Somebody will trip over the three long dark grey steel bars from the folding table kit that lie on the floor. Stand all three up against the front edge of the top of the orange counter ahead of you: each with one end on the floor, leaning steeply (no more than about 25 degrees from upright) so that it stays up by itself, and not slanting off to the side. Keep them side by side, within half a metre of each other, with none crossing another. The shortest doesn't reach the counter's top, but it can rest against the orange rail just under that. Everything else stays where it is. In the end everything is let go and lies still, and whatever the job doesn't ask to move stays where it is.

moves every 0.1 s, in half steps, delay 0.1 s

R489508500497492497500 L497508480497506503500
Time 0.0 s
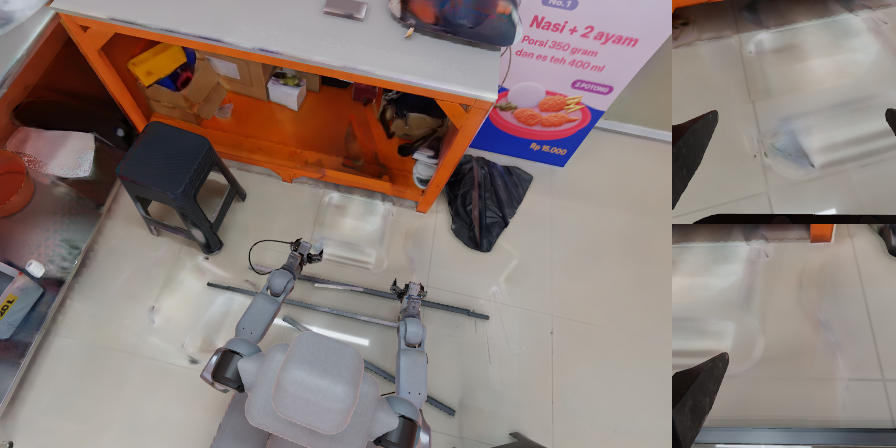C566 R588891365513559579599499484102e572843214 L489887402536556574589502455102e416845265

R478514500494486496500 L495518459497512508500
R465524498488476492500 L490534429492524514495
R454532498486468491500e574474519 L490544407490532519495e405456493
R449538500482460487492e587466531 L484552397490536523491e396444503
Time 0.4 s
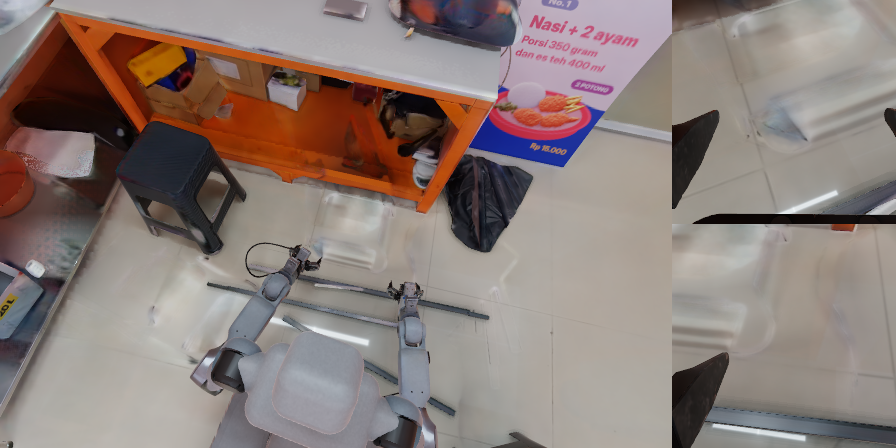C566 R581896364504565576600494500102e580841217 L486893390541563566582507443098e406840265

R446544499482456486492 L492556385488542524494
R447544501482456486489 L492560390488544524491
R450546498480456486493 L491558398486542525494
R457544499480456486492e565462574 L493558409486542525492
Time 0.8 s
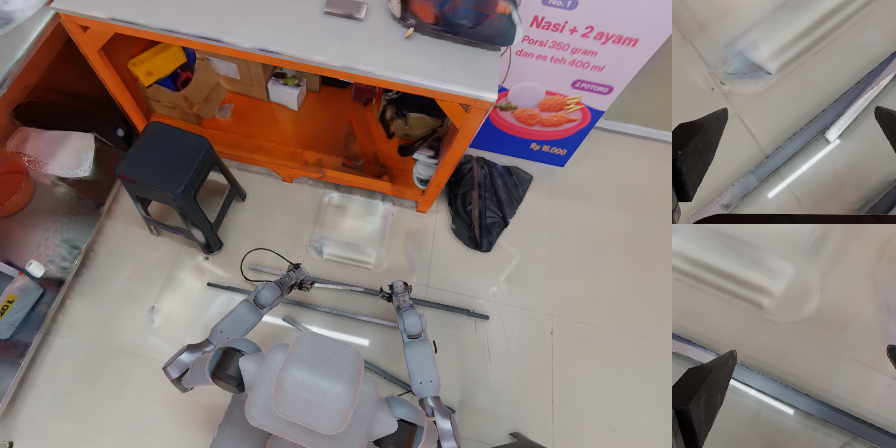C566 R570906363487575565594488533090e594835226 L484905368546576546559513420089e389830269

R461544500481456484495e557462581 L496556418488544524494e458456563
R467544502481456484493 L495556431488542526491e473464575
R463544504482456486495 L495558438488542526494
R472544504482458486492 L501556446488542524492
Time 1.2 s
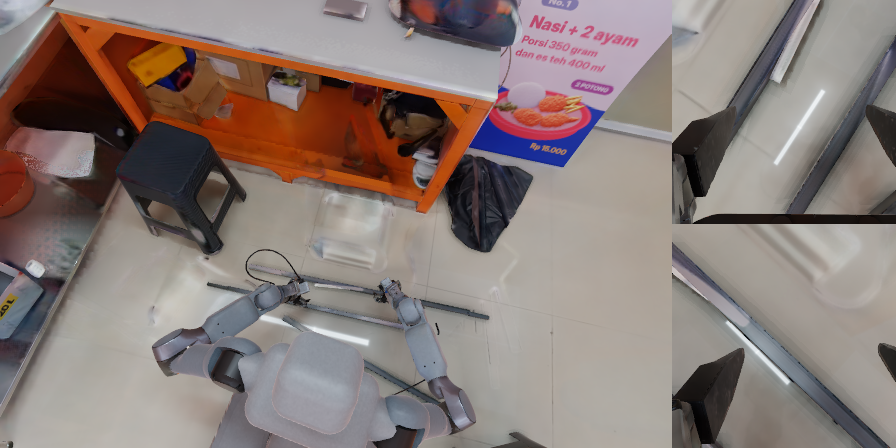C566 R561915362477585548577486562082e602828242 L484917353542587525529513405079e384823282

R471546503480456486494 L499558453487542527494
R476546505481456484492 L502556467488542526491
R481546505481456484495 L505554474488542524494
R482546505480456486493 L505546485489536521492
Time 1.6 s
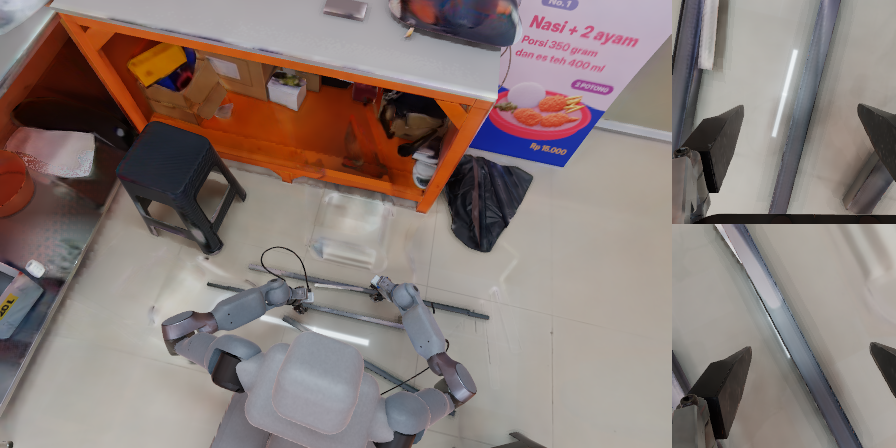C566 R555925361474593527551490585073e602824260 L484928344530595505497506400070e388822296

R490546506482458486495 L504540494492530518494
R498540505484464487492 L504528499494522513491
R499534503485470489495 L504520499495514508494
R503524503490480491493 L501510502498508505500
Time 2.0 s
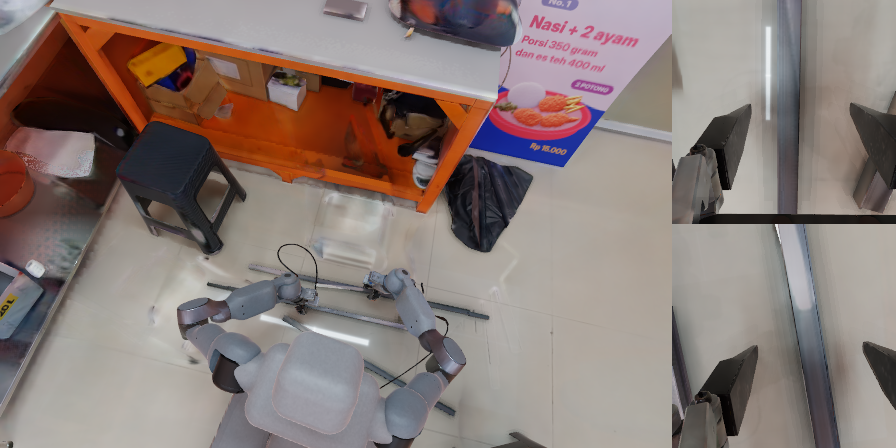C566 R552933361476597508526498597065e596821276 L485934343521598496480500402061e395824305

R502516506493486492495 L501504502
R505510502496492495500 Le503508490
R501502504 Le502508489
hold
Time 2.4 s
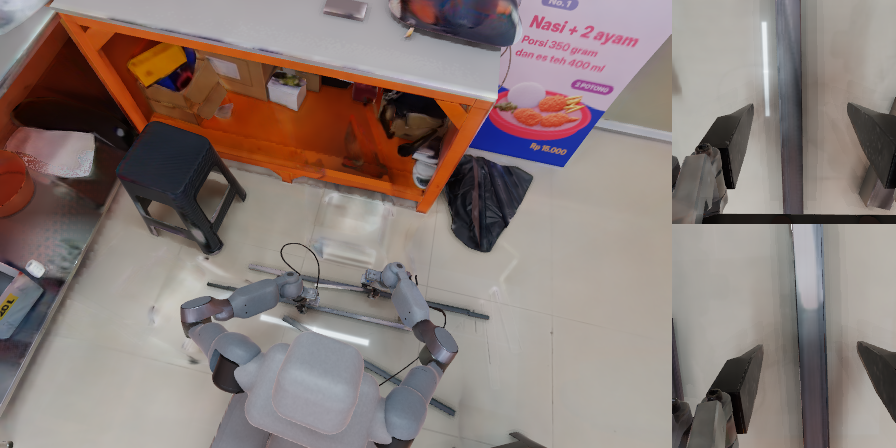C566 R552935362479598504520500598061e592820282 L485935343520598495479500402061e397825306

hold
hold
hold
hold
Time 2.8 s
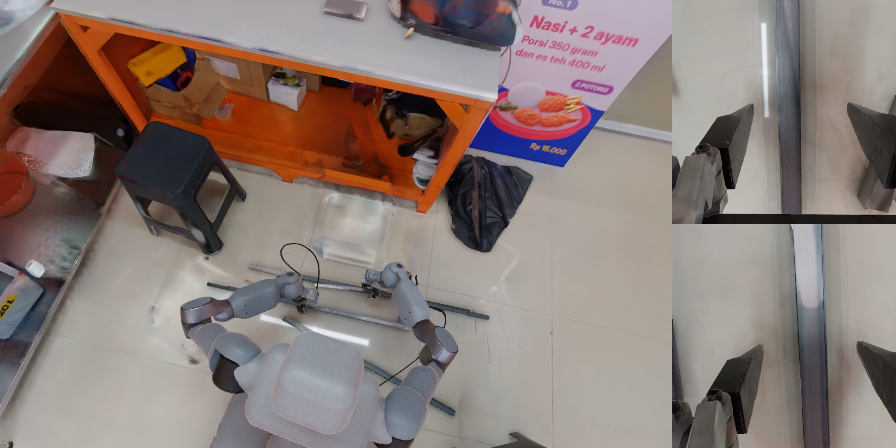C566 R552935362479598504519500598061e592820282 L485935343520598495479500402061e397825306

hold
hold
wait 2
R499506503500500500495
R497510503500500500495
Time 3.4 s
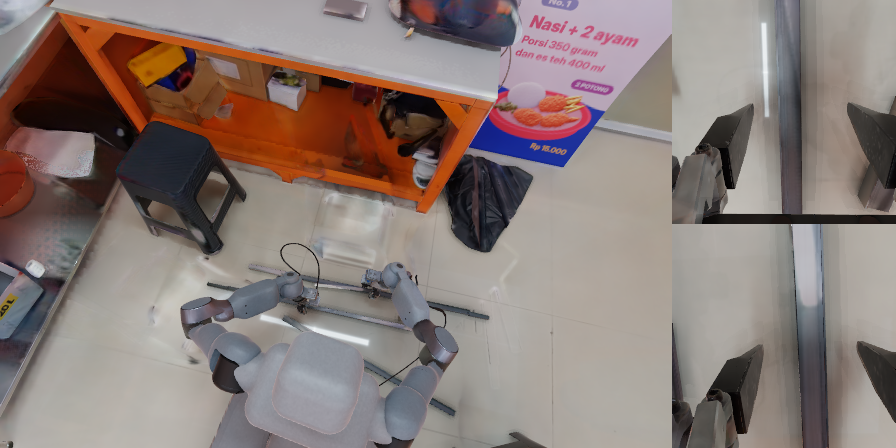C566 R552935362479598504519500598060e591820283 L485935343520598495479499402061e397825306

R497514503
R494516502
R496518501
R496518500
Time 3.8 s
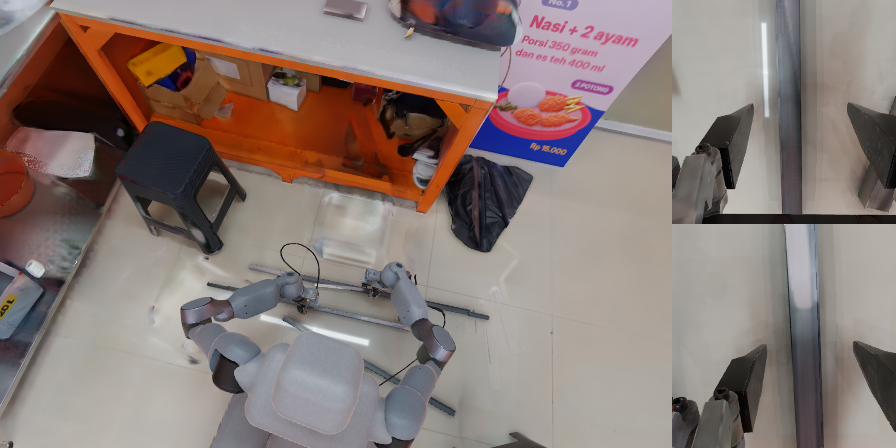C566 R552938363479598504519500598056e589821284 L485935343520598495479499402061e397825306

R496518500
R495518498
R495516498
R495518498500502500490
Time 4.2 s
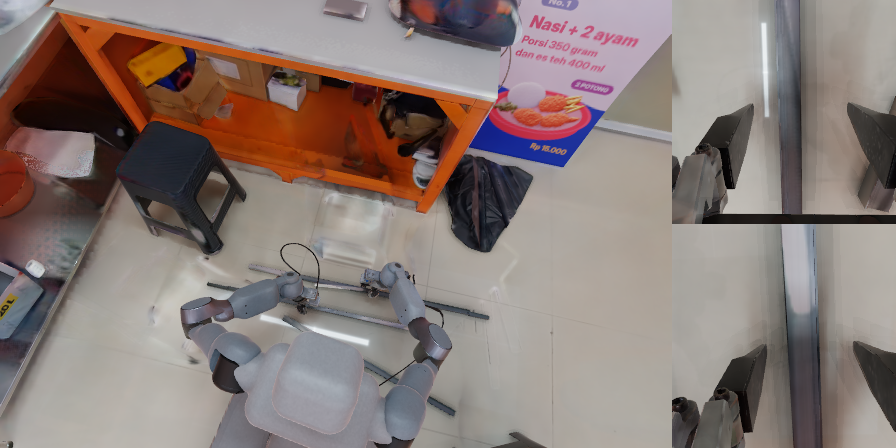C566 R551940364479598504519500598056e587821285 L485935343520598495479499402061e397825306

R495518498500502500490
R493514494498500501493
R495514498
R495516498
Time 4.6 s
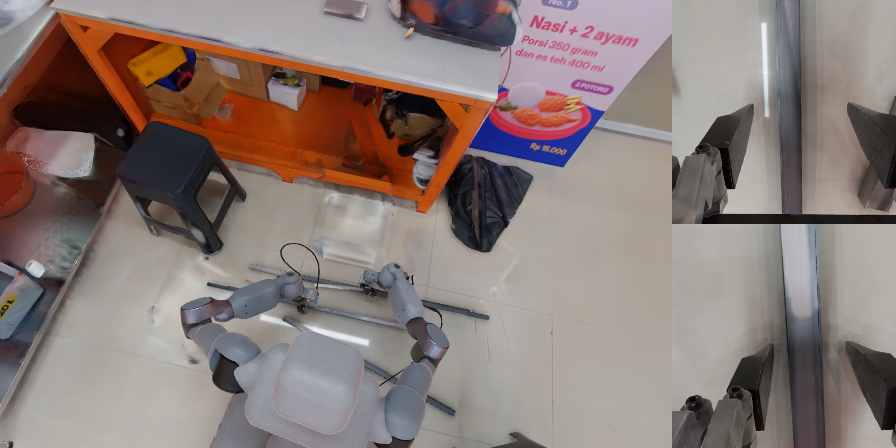C566 R551943364479598504520500598047e585822285 L485935343520598495479499402061e397825306

R495514498
R496514495
R494516496
R494514496
